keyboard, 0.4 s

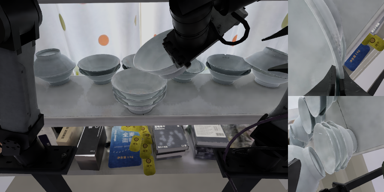R 372 167 437, -44 48 76, 36 87 -34, 87. L 89 161 364, 29 65 70, 55 48 -68, 3. Camera 408, -1 59 81, 100 1 0

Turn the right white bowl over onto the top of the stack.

L> a26 f10 w16 k3 j9 x3
